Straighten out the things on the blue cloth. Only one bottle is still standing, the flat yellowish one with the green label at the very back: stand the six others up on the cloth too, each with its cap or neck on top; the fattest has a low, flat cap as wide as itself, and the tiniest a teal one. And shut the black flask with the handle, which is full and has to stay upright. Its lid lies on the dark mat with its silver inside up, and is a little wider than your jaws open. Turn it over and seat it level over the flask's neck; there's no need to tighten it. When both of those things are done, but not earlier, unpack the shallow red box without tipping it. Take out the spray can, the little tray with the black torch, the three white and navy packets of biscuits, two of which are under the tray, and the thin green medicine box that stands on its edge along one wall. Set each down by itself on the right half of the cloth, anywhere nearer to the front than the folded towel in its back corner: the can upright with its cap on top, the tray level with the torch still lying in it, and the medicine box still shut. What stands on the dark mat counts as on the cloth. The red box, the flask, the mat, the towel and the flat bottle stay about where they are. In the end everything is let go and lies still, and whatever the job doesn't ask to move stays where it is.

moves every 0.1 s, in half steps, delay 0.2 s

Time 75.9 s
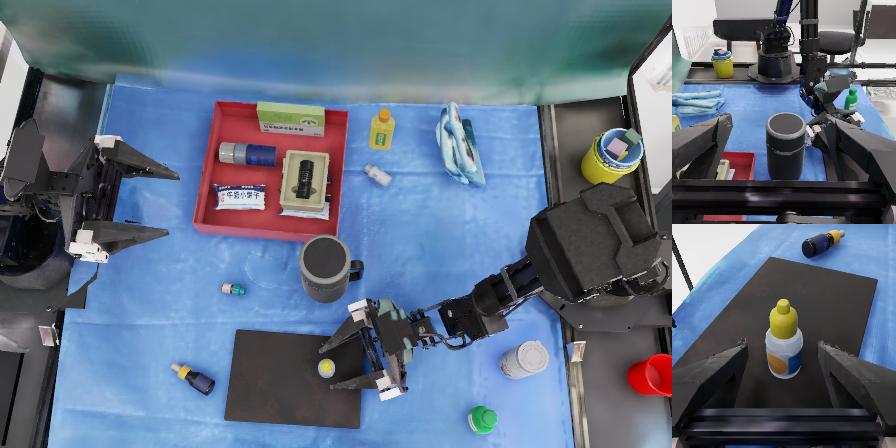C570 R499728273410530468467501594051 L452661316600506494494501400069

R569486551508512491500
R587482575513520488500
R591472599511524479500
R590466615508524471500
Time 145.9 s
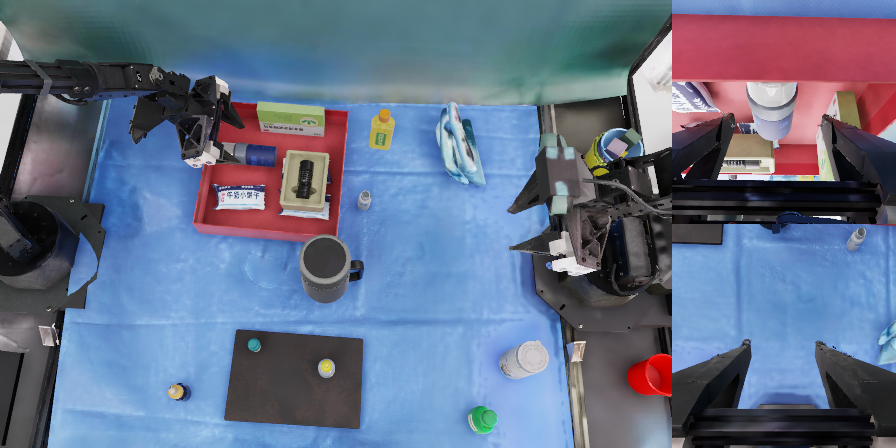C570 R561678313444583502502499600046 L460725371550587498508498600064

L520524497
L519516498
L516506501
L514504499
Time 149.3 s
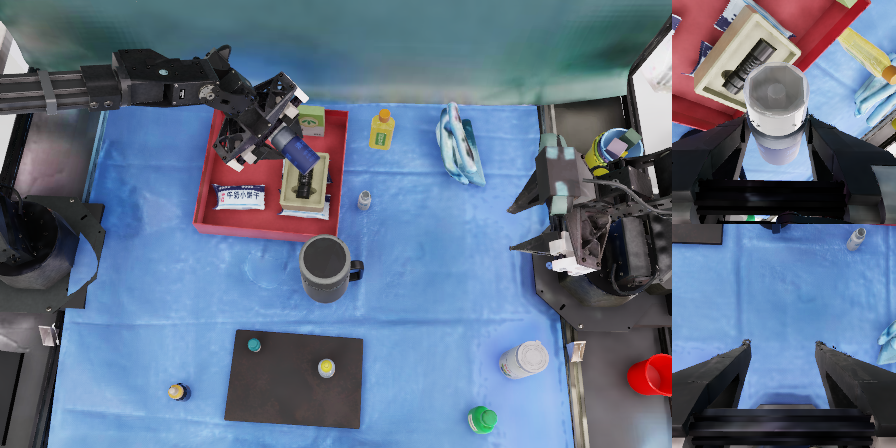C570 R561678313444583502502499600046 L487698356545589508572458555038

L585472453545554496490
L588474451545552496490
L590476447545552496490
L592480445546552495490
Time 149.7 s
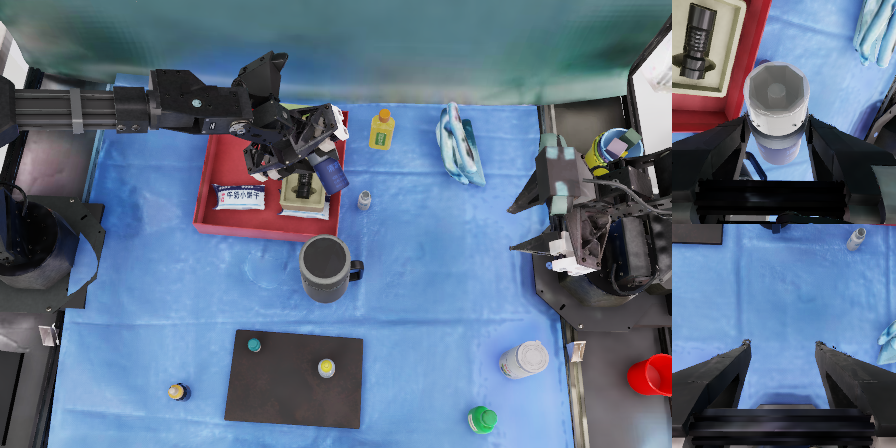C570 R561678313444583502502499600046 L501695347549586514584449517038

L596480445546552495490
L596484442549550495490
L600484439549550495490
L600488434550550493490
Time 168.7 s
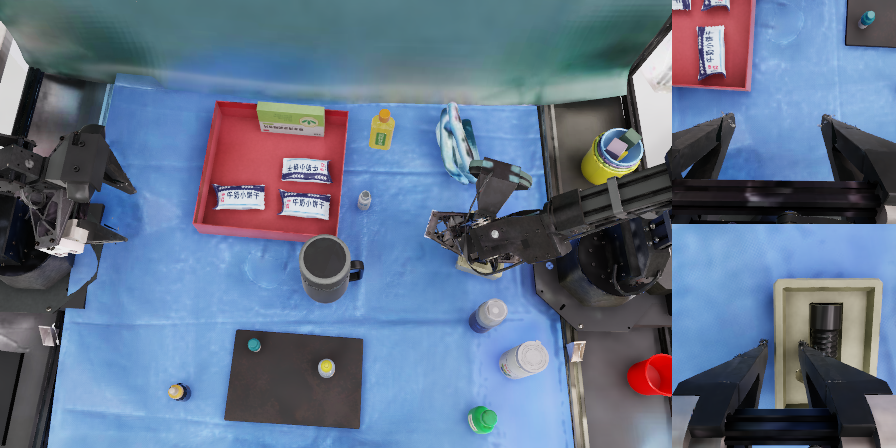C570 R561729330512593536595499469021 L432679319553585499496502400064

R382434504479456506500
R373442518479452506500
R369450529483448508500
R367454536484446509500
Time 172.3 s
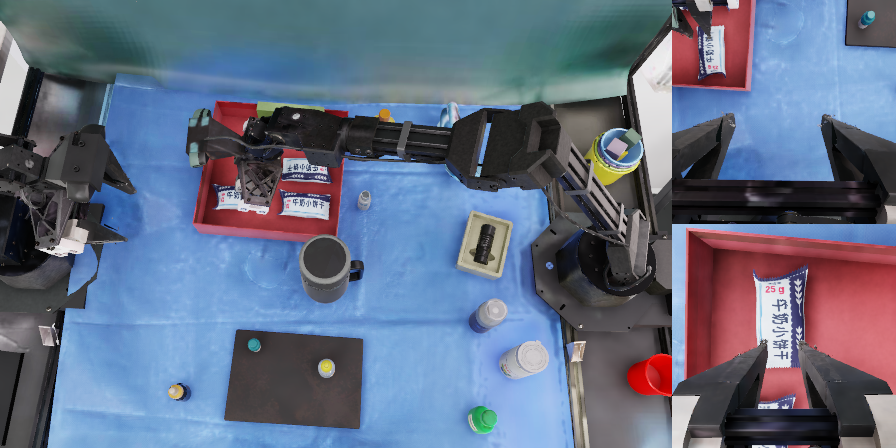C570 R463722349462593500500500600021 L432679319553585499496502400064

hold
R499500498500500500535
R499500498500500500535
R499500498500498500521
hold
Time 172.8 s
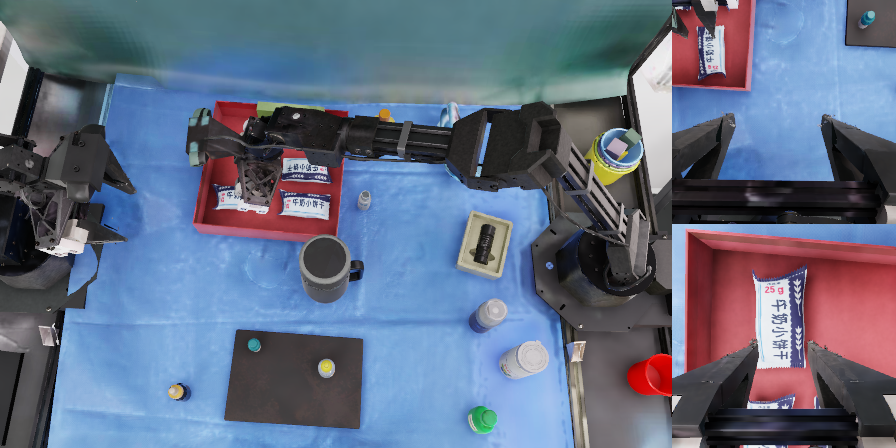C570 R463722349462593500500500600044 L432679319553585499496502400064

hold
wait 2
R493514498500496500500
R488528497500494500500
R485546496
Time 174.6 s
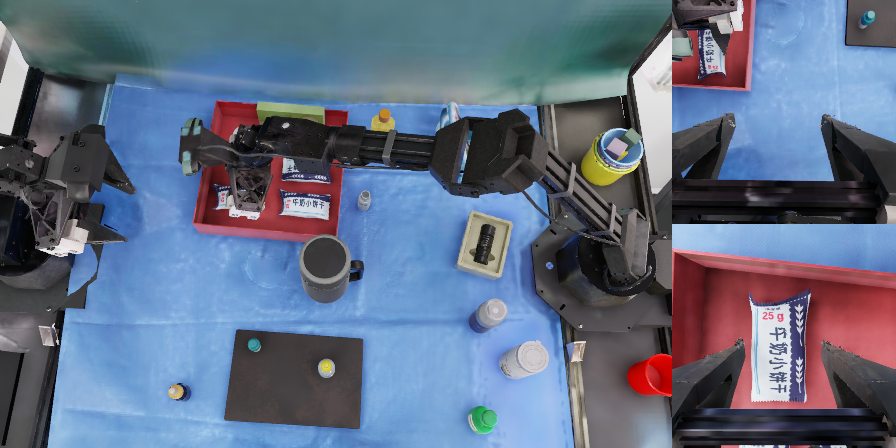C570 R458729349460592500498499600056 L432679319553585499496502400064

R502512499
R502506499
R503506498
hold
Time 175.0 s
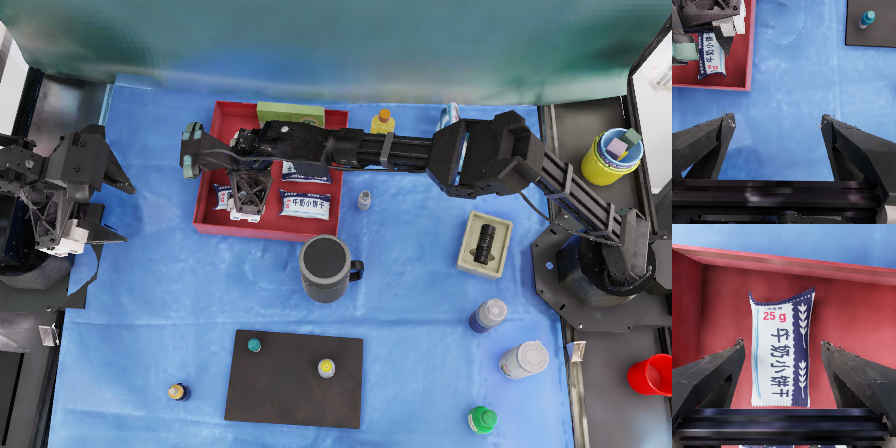C570 R458732349461592499498500600056 L432679319553585499496502400064

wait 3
R501502502499500498494
R501502502499500498494
R501502502499500498487
R500498503500500500487
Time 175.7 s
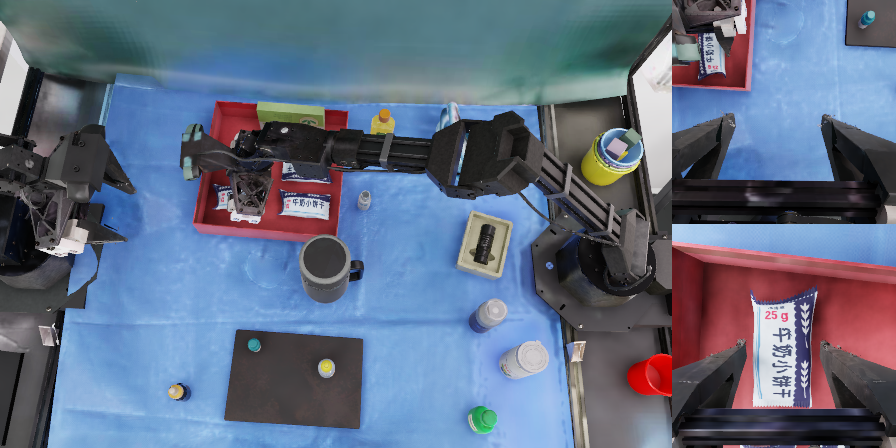C570 R458732349462592499497500600052 L432679319553585499496502400064

R497496502501500502487
R497496502501500502487
R497496502501500502487
R500498503500500500494
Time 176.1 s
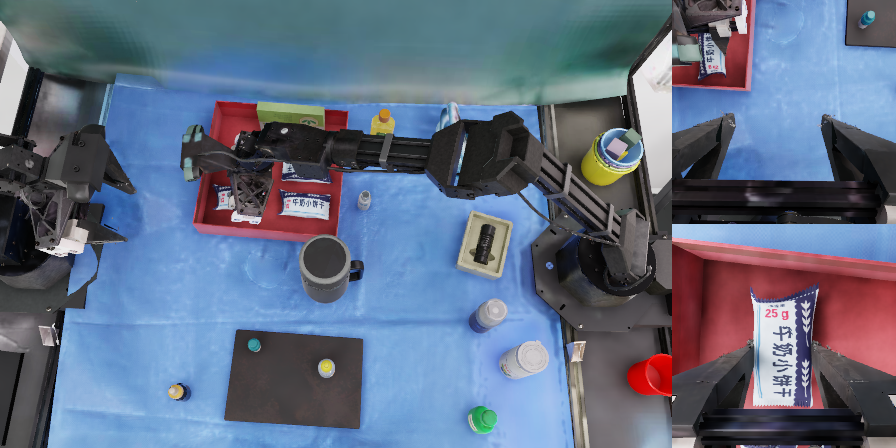C570 R459733348462593499497500600039 L432679319553585499496502400064

R500498503500500500494
R500478500501500502494
R502462496500500500504
R512420496500498497500
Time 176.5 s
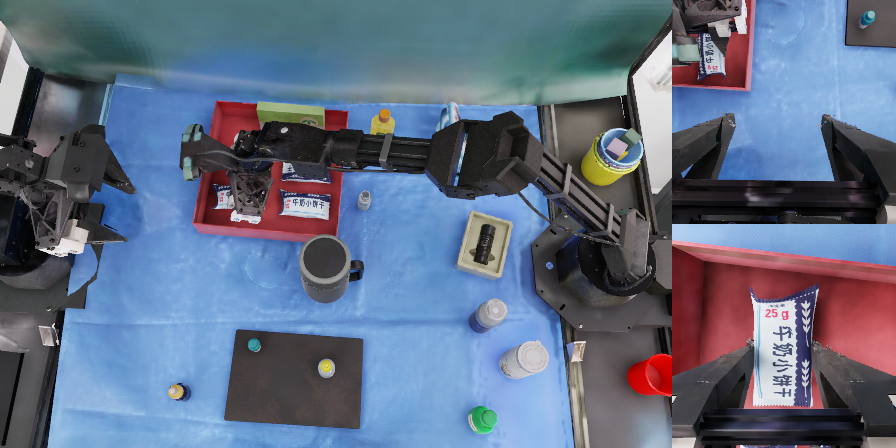C570 R458732349462593499497500600039 L432679319553585499496502400064

R519378495499498498500
R534346492500496503500
R551340491501494504500
R576358485501492504500
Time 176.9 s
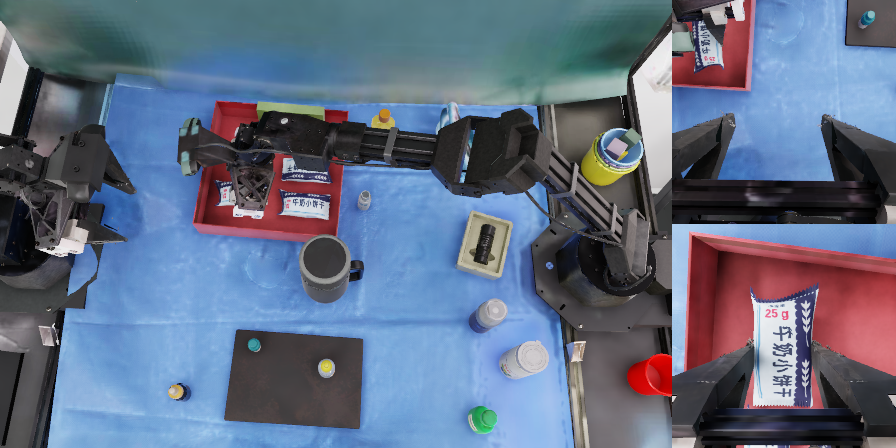C570 R461723348466594498495501600039 L432679319553585499496502400064

R598382481499488506500
R617410479499488508500
R627426476501488512500
R636458474501488512500
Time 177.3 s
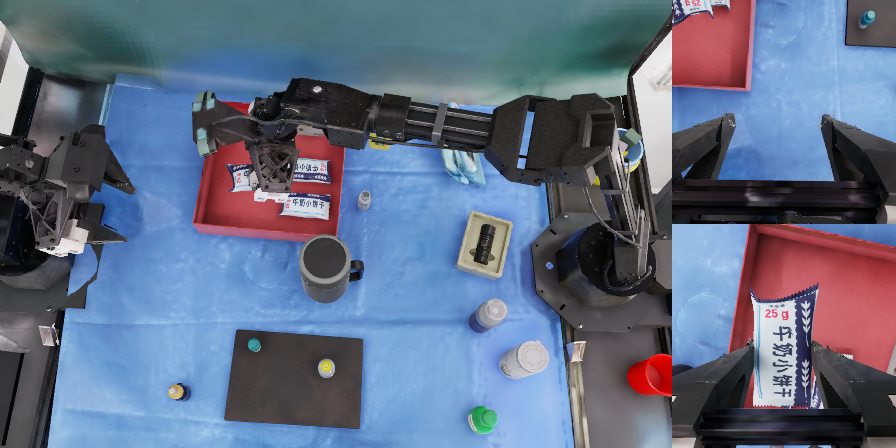C570 R473700344463593496488500599039 L432679319553585499496502400064

R641484471502488509500
R638526470500490503500
R632556472499492498500
R622588475497494492500
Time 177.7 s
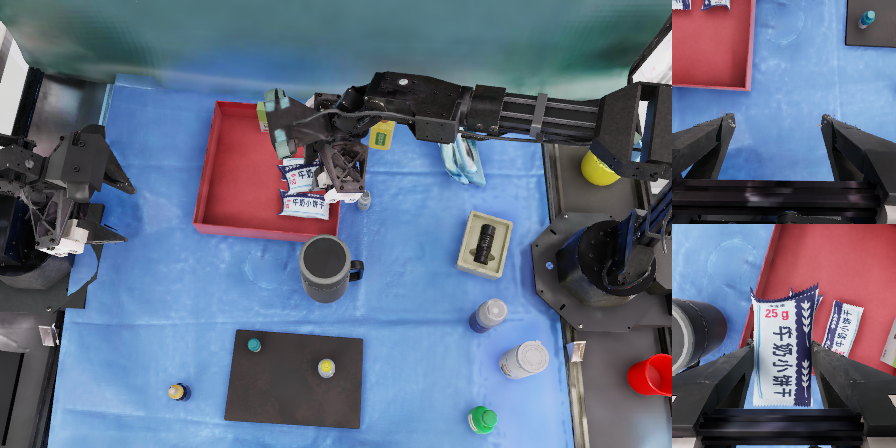C570 R495692339457590494478496598039 L432679319553585499496502400064

R612604475494494489500
R596622477493496488500
R581632478494498489500
R561628484496500491500
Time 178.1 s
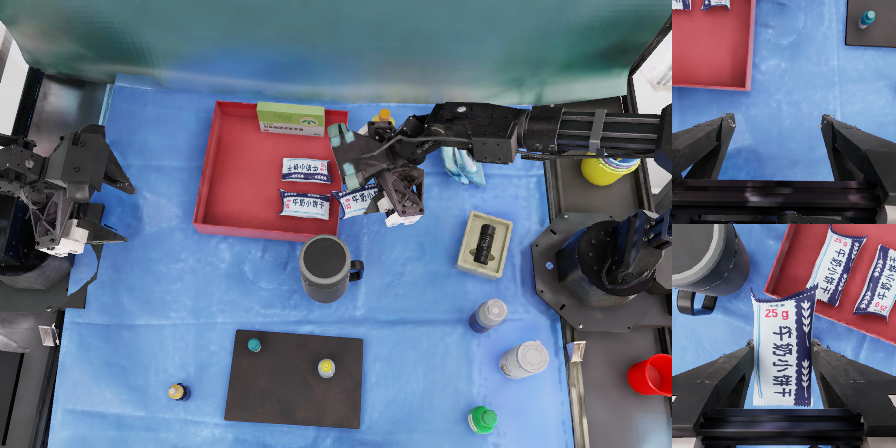C570 R515704334459591491471497596039 L432679319553585499496502400064

R548626491496502491500
R538608497496504491500
R533592500497508490500
R527568499497506490500
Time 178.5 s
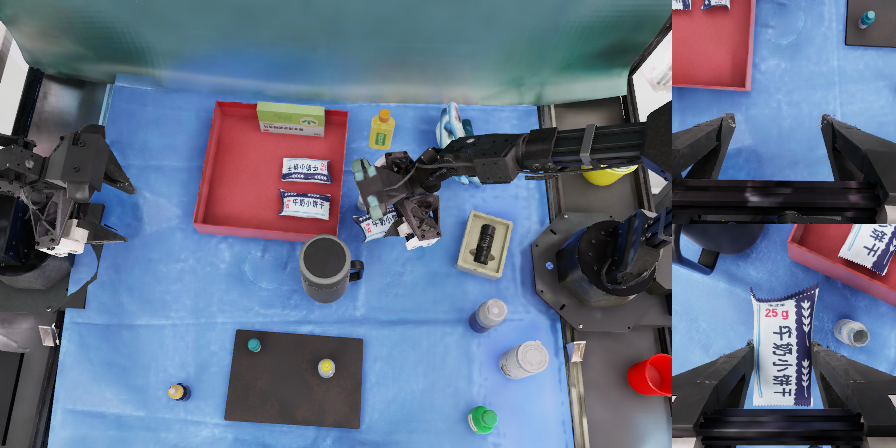C570 R522723332460591489468497595039 L432679319553585499496502400064

R523552497496504491500
R524538495496502491500
R524530495497504492500
R524526495497502492500
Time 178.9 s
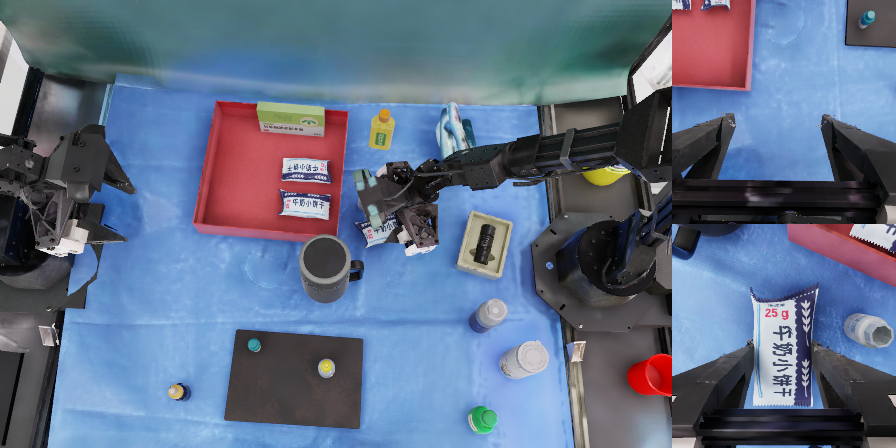C570 R523730332461592490470498595039 L432679319553585499496502400064

R524524495496502491500
R525524493496502491500
R524524495496502491500
R518518497497502492500
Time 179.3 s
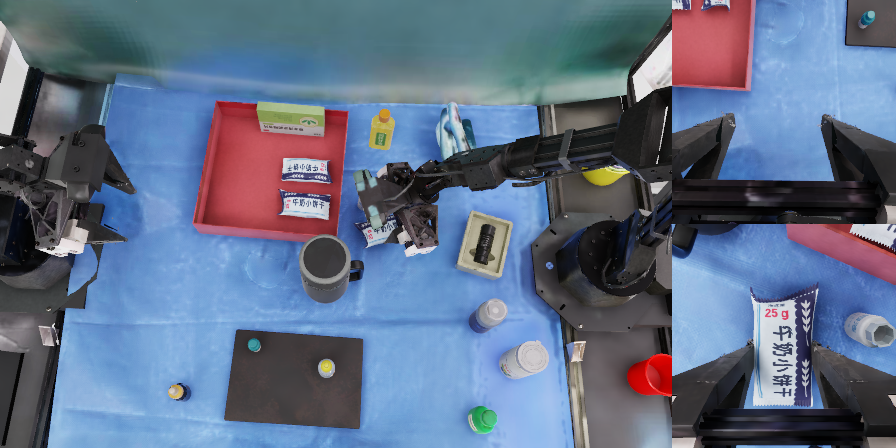C570 R524731332461592490470497595039 L432679319553585499496502400064

R510510497
R506506498
R506506498
R504504499
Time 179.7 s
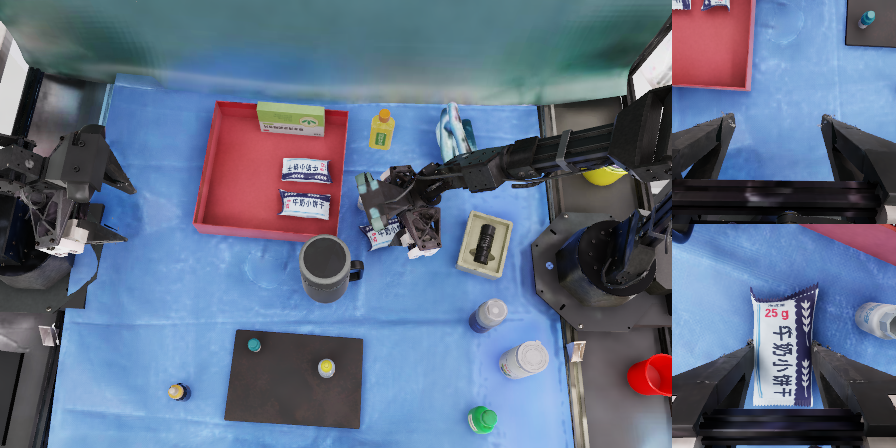C570 R525733332464593490471499596039 L432679319553585499496502400064

R504504499
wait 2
R502502499500500500518
R502502499500500500518
R500500500500500500511
R496496501
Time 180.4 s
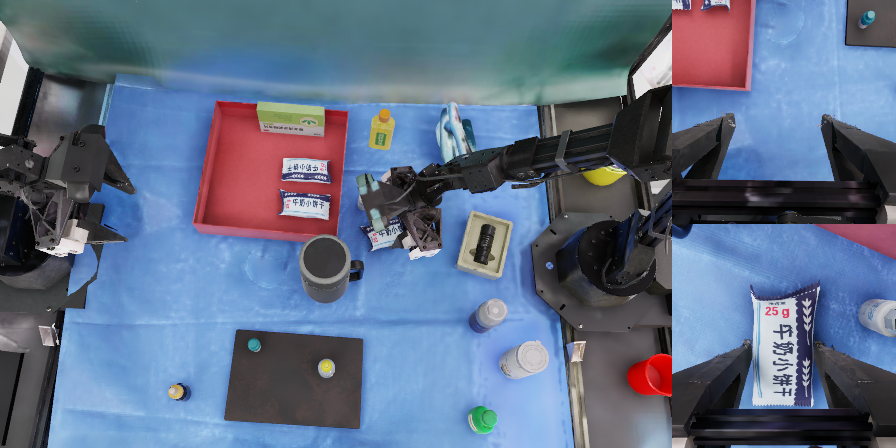C570 R526734331465593489471500596050 L432679319553585499496502400064

R494496502
R494496502
R497496502
R499476498
R504454495498498504500
R480420483489500506500
R457398473480502507500
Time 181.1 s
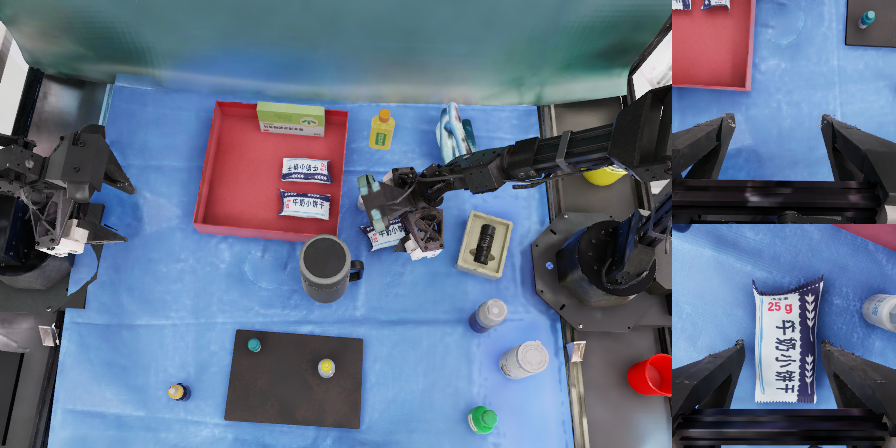C570 R527733331465593489471501596056 L432679319553585499496502400064

R421404492480510497500
R397418513485516486500
R390454551502520476500
R394480575518522471500
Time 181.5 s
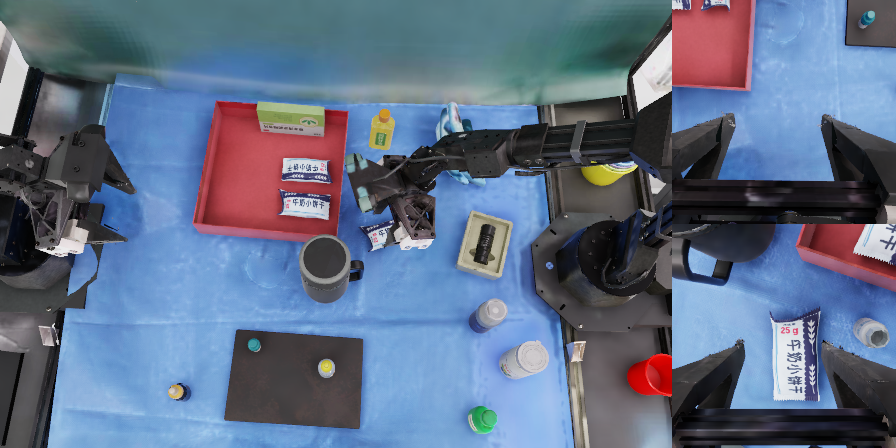C570 R519719330466592480478512597056 L432679319553585499496502400064

R396496574527524477500
R396498564529528485500
R414510532519524495500
R432522509511518504500
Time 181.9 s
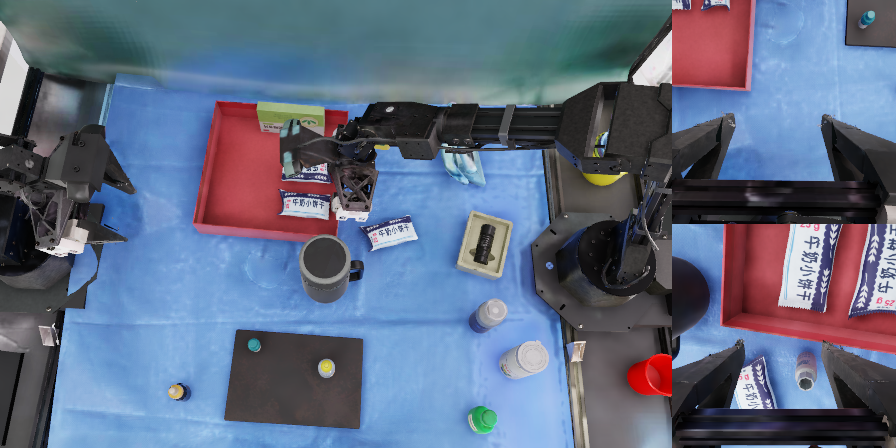C570 R502718342480598493498507600056 L432679319553585499496502400064

R456518498506510505500
R469510496505504506500
R479496496502500506500
R482488496502498506500
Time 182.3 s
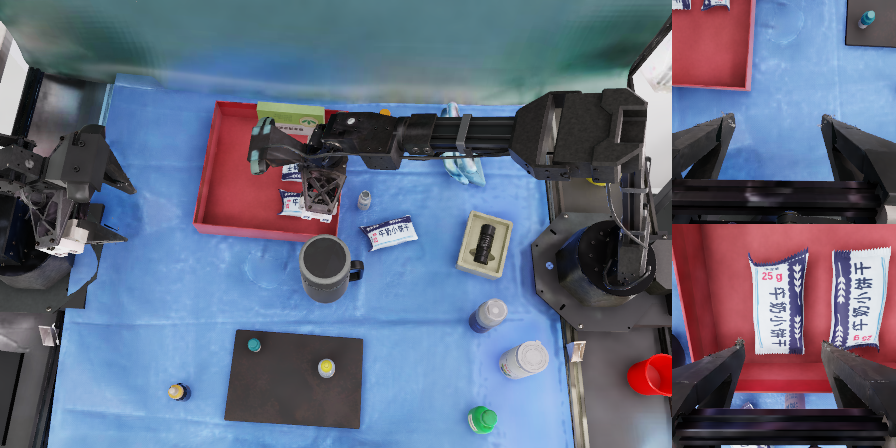C570 R493724346482598501510501599056 L432679319553585499496502400064

R484484495502498506500
R484484495502498506500
R485482496502498506500
R485482496502498506500
R488484494
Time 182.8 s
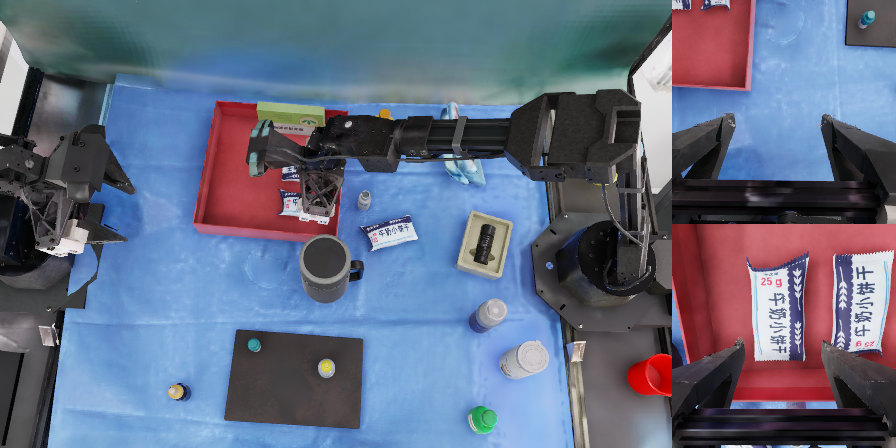C570 R493725346482598501510501599056 L432679319553585499496502400064

R491486494
R495490496
R496492501
R498492504
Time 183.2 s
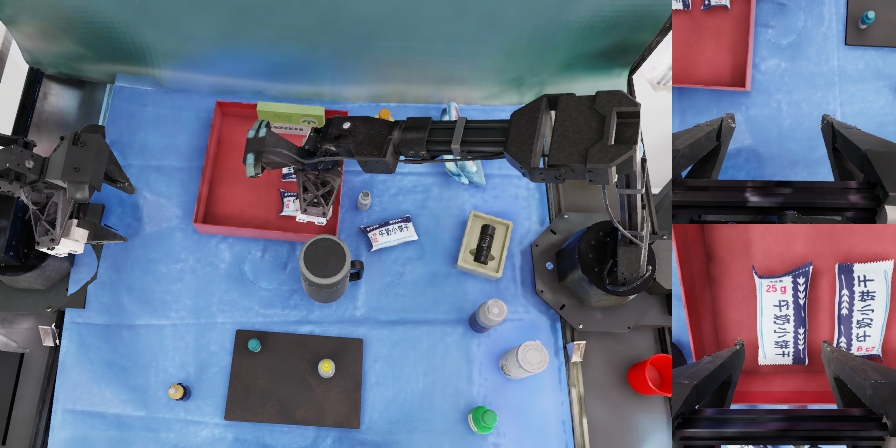C570 R491724345480598501510500600056 L432679319553585499496502400064

R500494503
R500494500
R500494503
R500494503
R500498500
hold
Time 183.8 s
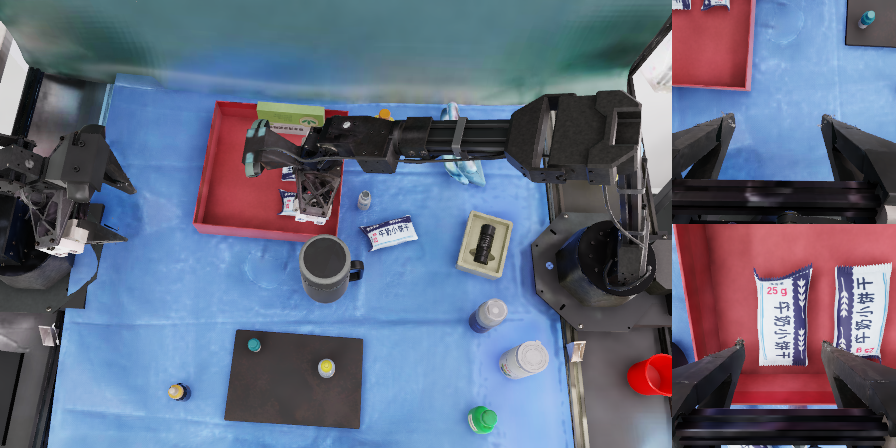C570 R491723345480598502510500600056 L432679319553585499496502400064

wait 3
R500506500
R498512501
R497516500500502500500
R498522497
R499530498500502497500
R500530497
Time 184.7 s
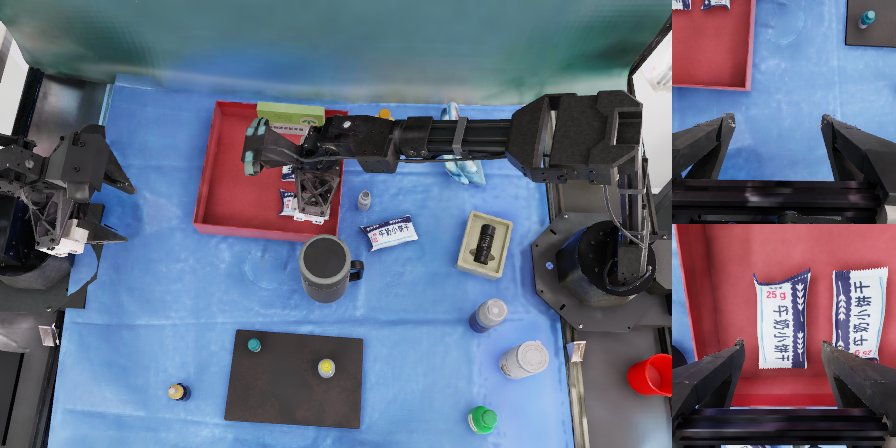C570 R490723345478597502510500599056 L432679319553585499496502400064

R502536496
R502538493498500494500
R502538493498500494500
R502538493498500494500
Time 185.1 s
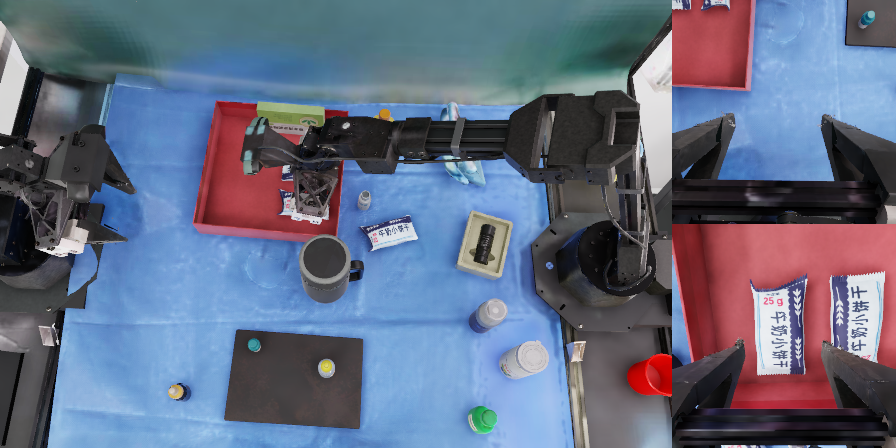C570 R489724346477597503511500599056 L432679319553585499496502400064

R501538494
R501536494
R501536494
R500536493
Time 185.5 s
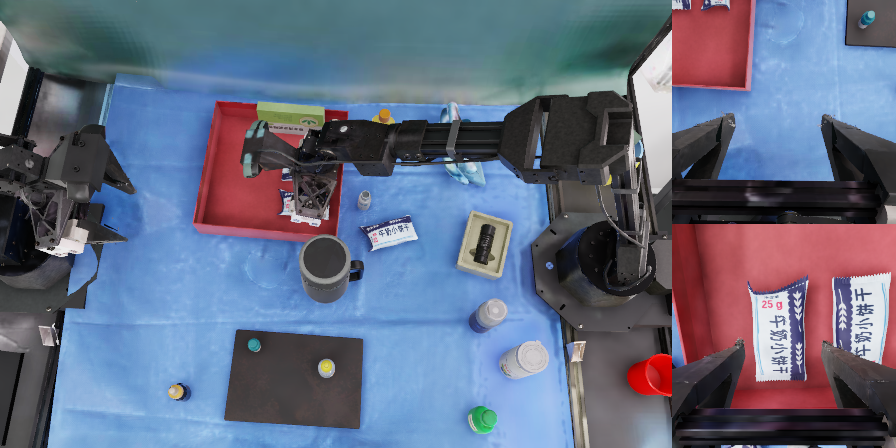C570 R489726346477597503512500599056 L432679319553585499496502400064

R500534493
R500534493
R501538494
R501534494
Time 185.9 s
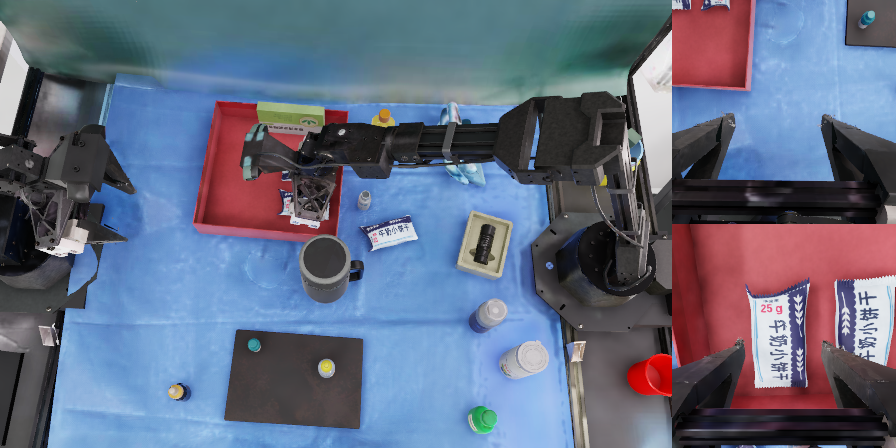C570 R488729346477597503512500599056 L432679319553585499496502400064

R502530493
R502524493
R502524493
R502522493
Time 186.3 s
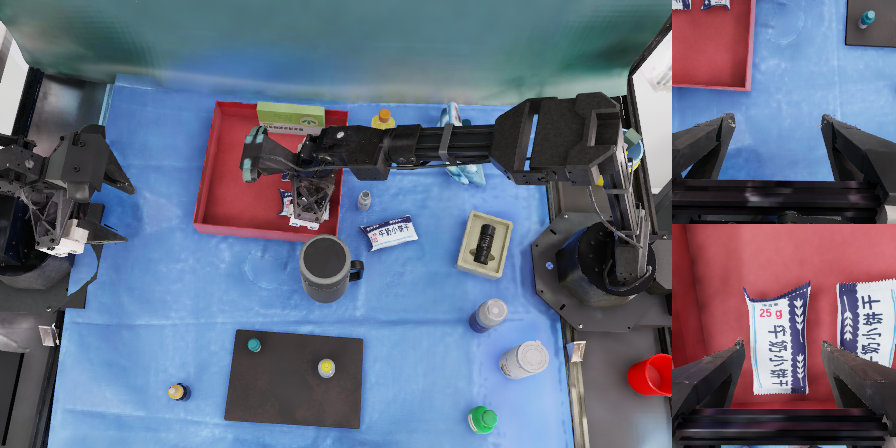C570 R488730346477597503512500599056 L432679319553585499496502400064

R502522493
R504516495
R502510496
R502504499
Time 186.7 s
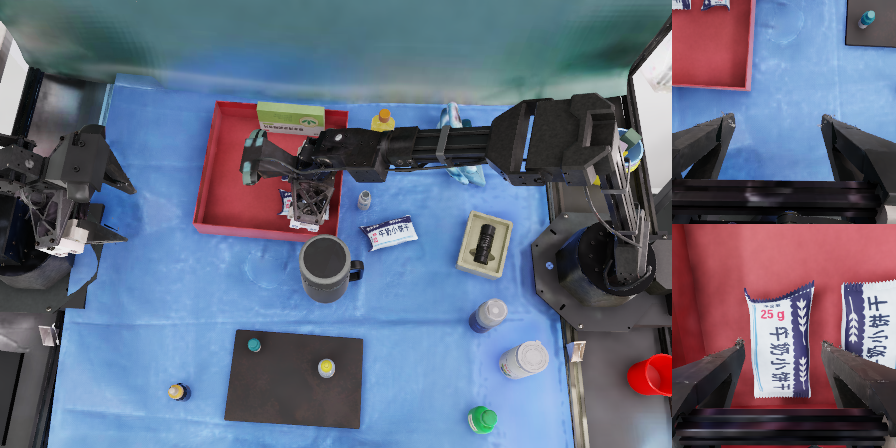C570 R488732345479598503512500599056 L432679319553585499496502400064

hold
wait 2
R500502500500500500494
R500502500500500500494
R500502500500500500487
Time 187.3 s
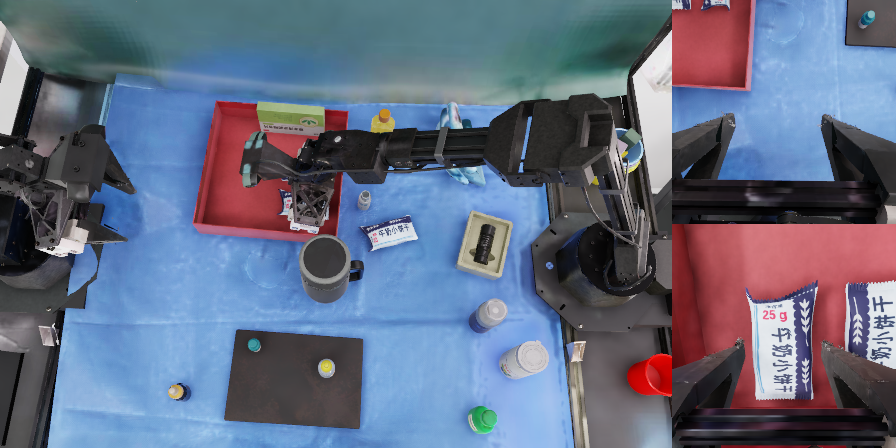C570 R488733345479598502511500599055 L432679319553585499496502400064

R500500500500500500487
R500500500500500500487
R500500500500500500487
R500500500500500500487
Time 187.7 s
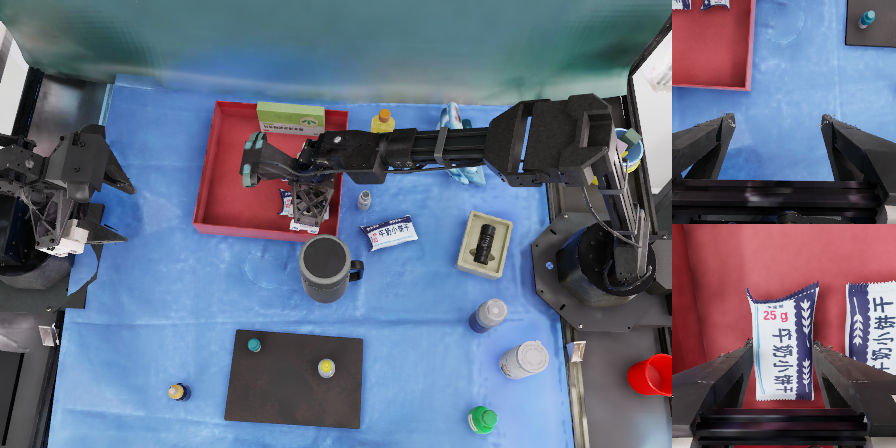C570 R488733345479598502511500599040 L432679319553585499496502400064

R500500500500500500494
R500500500500500500494
R500480500500500500494
R501462502500500500504
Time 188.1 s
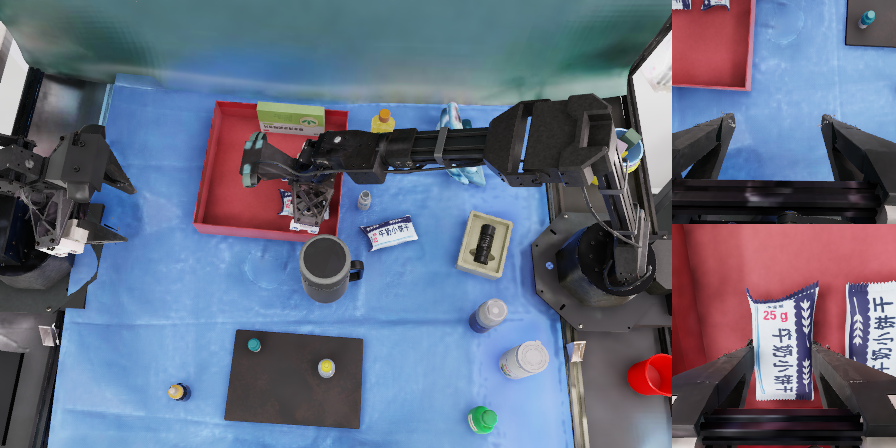C570 R488733345479598502511500599039 L432679319553585499496502400064

R496418505502500503500
R488374511506502508500
R495344506508506514500
R503334500509510516500
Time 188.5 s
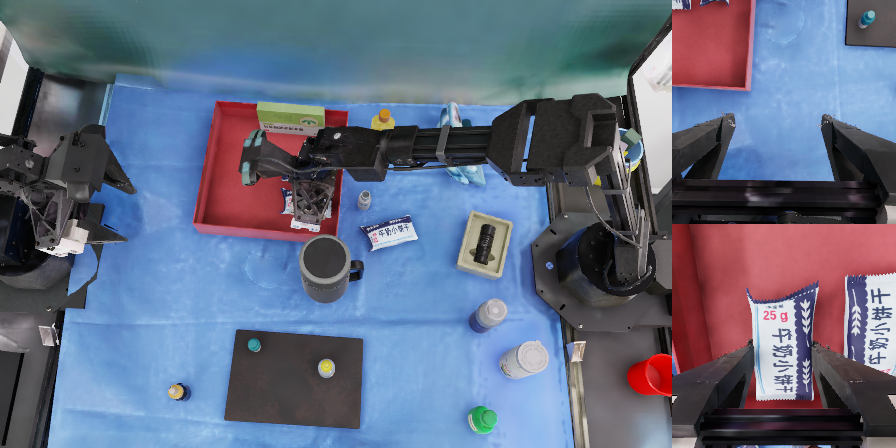C570 R489728345481598502512500599039 L432679319553585499496502400064

R529346478507514520500
R551360459506520521500
R582398436501524522500
R600430424499526521500
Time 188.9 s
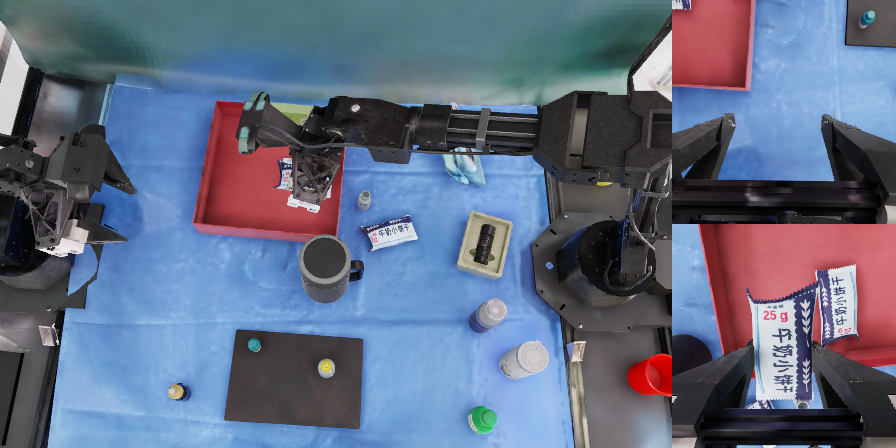C570 R491703344473596508520498598039 L432679319553585499496502400064

R612468423499524518500
R618494423496522515500
R615534430495518504500
R610564437496516495500
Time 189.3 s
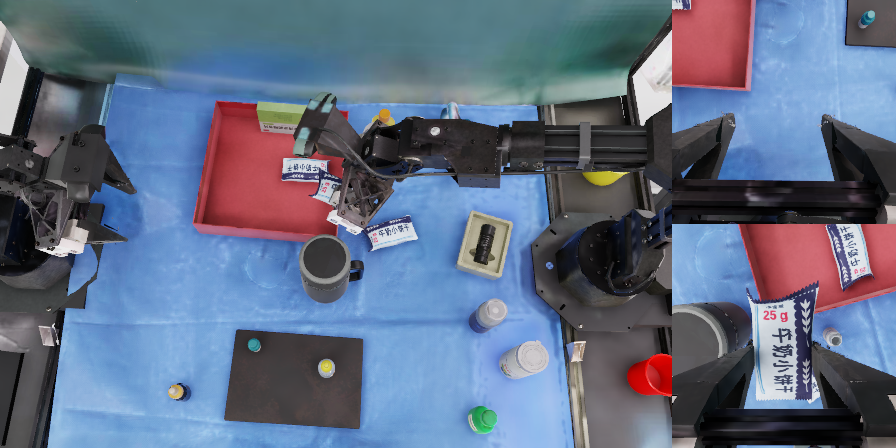C570 R507692331463592512537503593039 L432679319553585499496502400064

R601592448498512484500
R595608456499508478500
R587618462501506474500
R583622467501504474500
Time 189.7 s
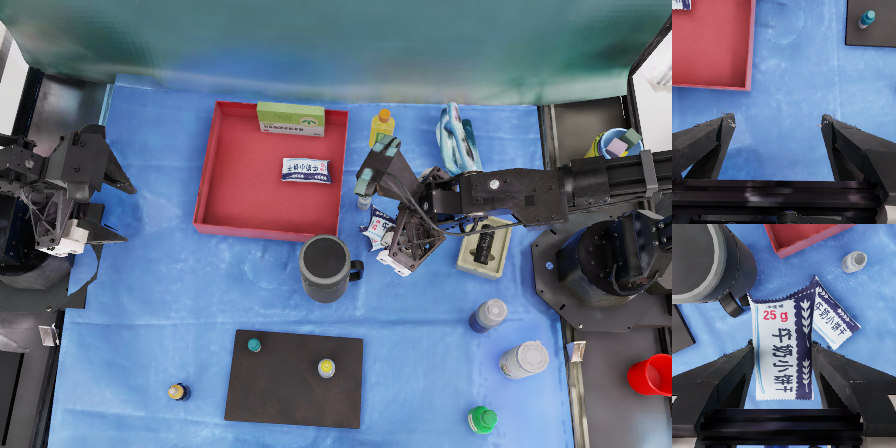C570 R525702319467594513547505588039 L432679319553585499496502400064

R564622469500498477500
R549616473498494481500
R533596480498492487500
R520580487497494492500
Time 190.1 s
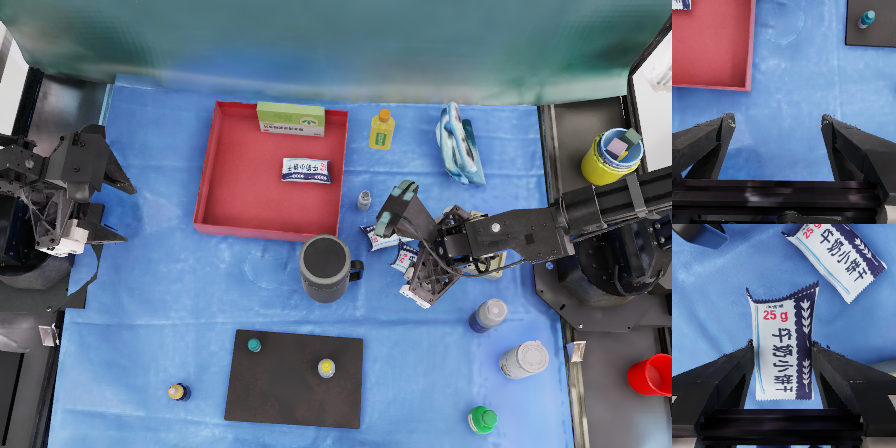C570 R537721312478597512550500587039 L432679319553585499496502400064

R515560494498496494500
R516544498
R516530501
R517520502
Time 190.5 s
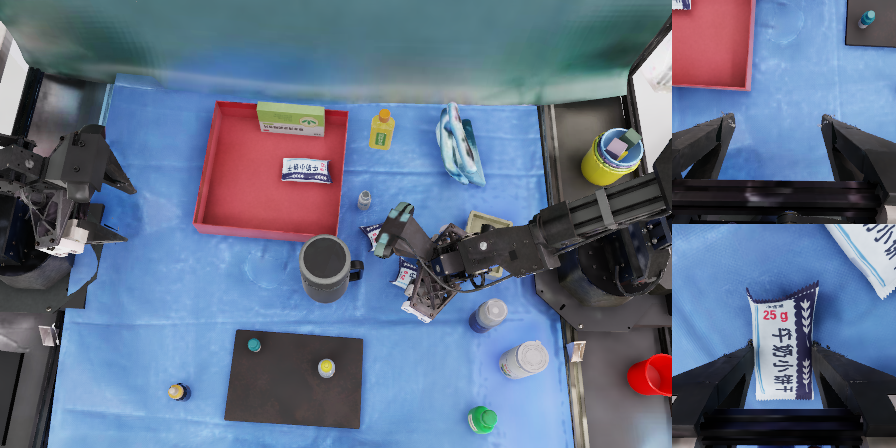C570 R538732309479597509547502588039 L432679319553585499496502400064

R518516504
R518514504
R518514504
R515514504
R512510503
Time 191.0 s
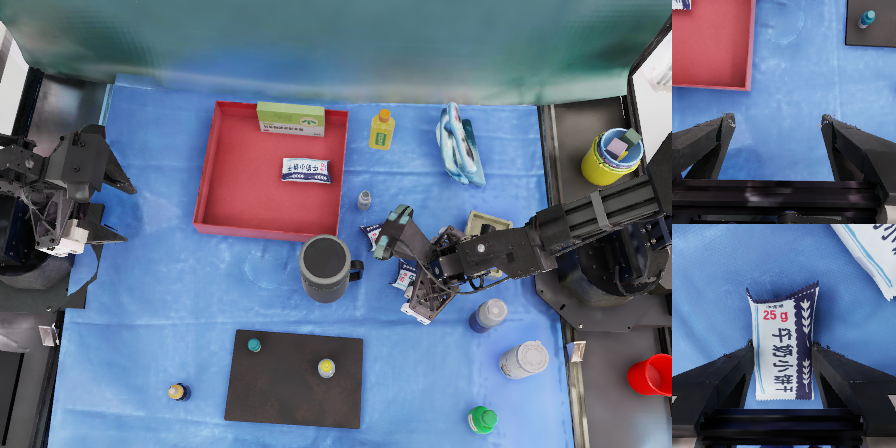C570 R538733309480598509547501588039 L432679319553585499496502400064

R508506501
R507506502
R507506502
R506504501
R504504502500500500529
R506504501502500499529
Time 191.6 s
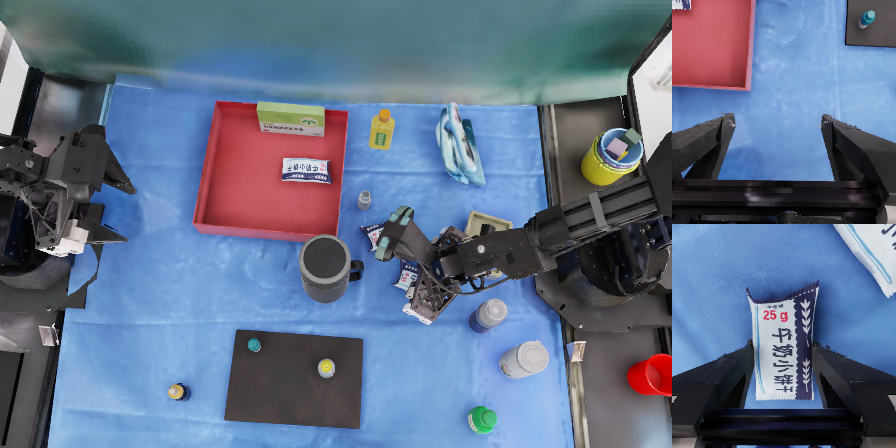C570 R539734309481598509546501589039 L432679319553585499496502400064

R503500500500502500518
hold
hold
hold
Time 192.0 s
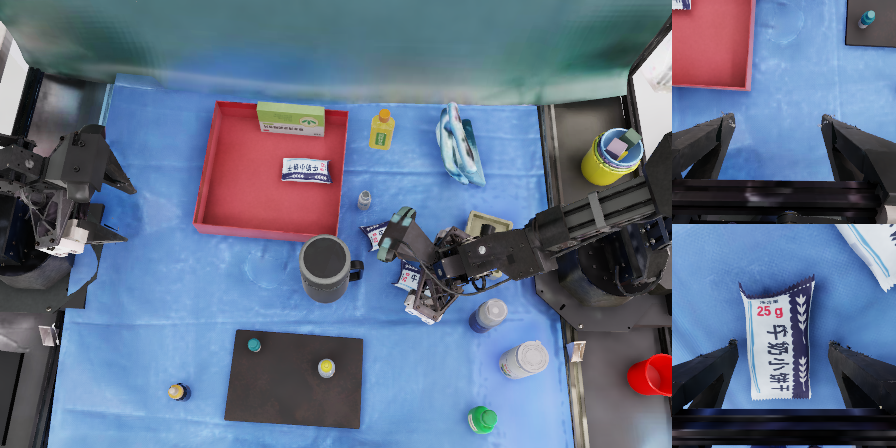C570 R540735310482598510547500588066 L432679319553585499496502400064

hold
R497476500
R499456498
R484422512501498504500
R463394523500496507500
R436394554502498509500
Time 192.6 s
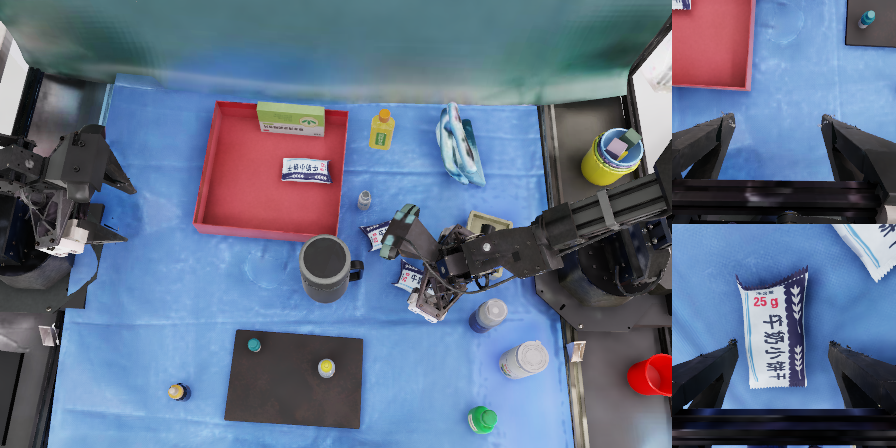C570 R542731310483598510547499588066 L432679319553585499496502400064

R419406579502500509500
R409424599504498509500
R408436607504496509500
R407450613506492508500
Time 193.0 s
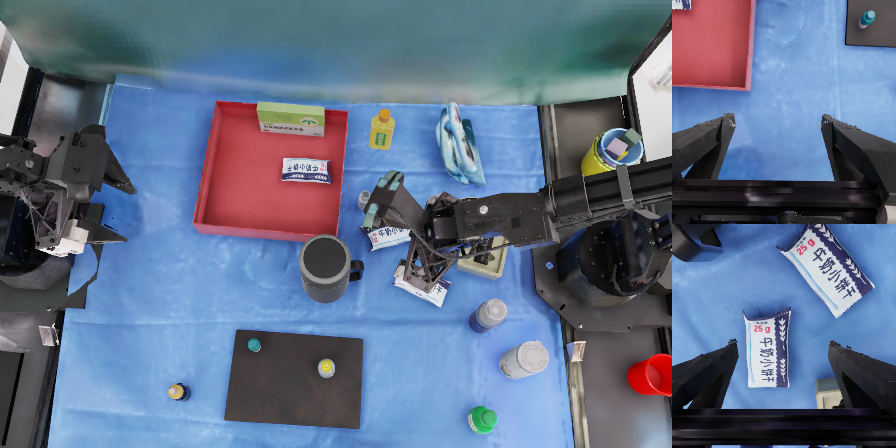C570 R532716319480597511543499590066 L432679319553585499496502400064

R407456616508492507500
R408460617508488507500
R405462617508486507500
R405464620510482507500
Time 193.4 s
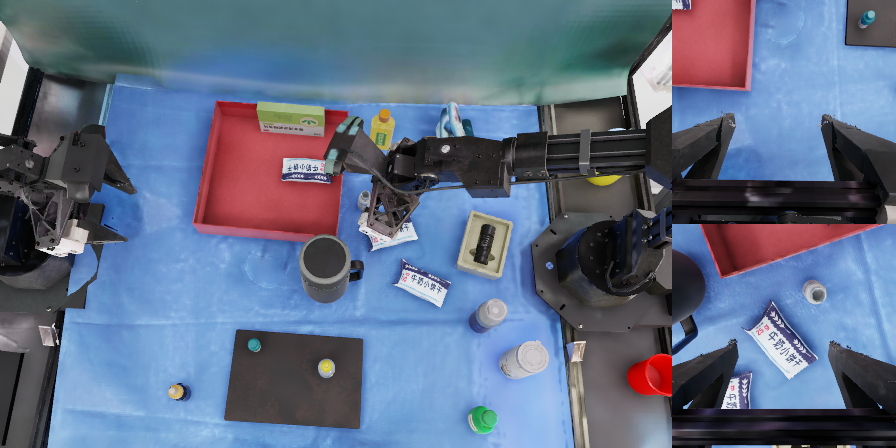C570 R518709338477597513537496593066 L432680319553585499496502400064

R406464621512480509500
R409462622513478510500
R410460623514478512500
R417472616515480514500
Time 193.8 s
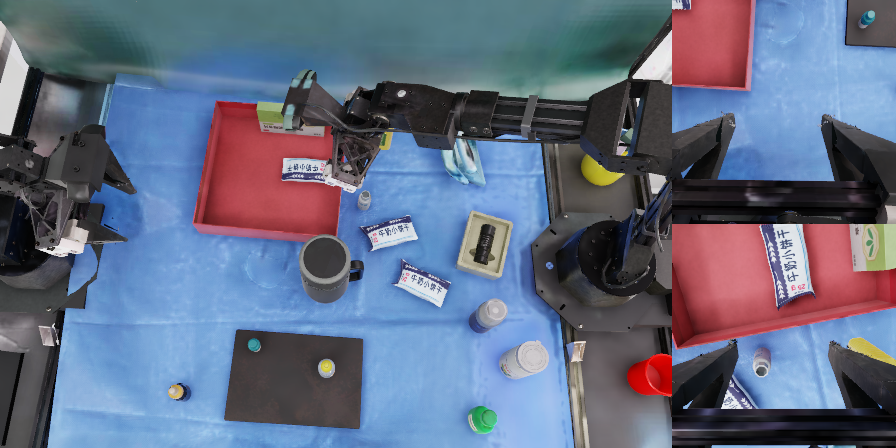C570 R502706357474595515524491597066 L432680319553585499496502400064

R424484608515480514500
R445506580511488512500
R461518555508494511500
R476514531506498508500
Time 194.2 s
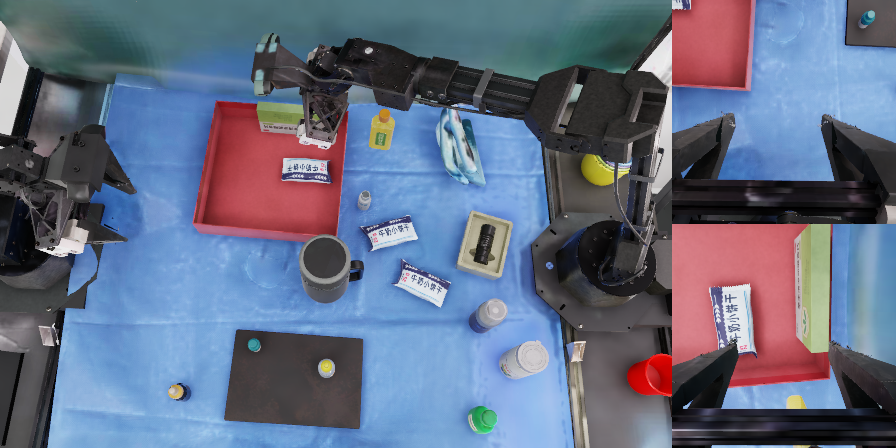C570 R490706375469593518511485598066 L432680319553585499496502400064

R480502520504498509500
R485488516503500508500
R488478514503500508500
R491474514503502508500
